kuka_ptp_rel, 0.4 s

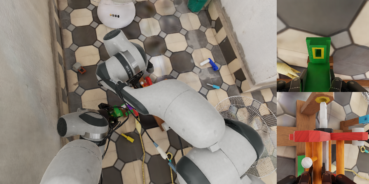R joints 26 36 -5 -83 -3 91 92, 544 -10 175, -39 -28 -88, -84 -28 46, 18. L joints 19 14 -19 -143 -69 148 -46, 477 125 78, 18 -55 -82, 95 31 0, 45. Camera 308 115 1003, 27 -14 -95, -21 -97 8

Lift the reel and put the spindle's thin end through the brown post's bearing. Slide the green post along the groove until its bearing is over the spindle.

R: PTP_REL {A1 -0.16, A2 0.33, A3 -0.02, A4 0.05, A5 0.02, A6 0.24, A7 -0.11}
R: GRIP(0.4)
L: GRIP(5.6)
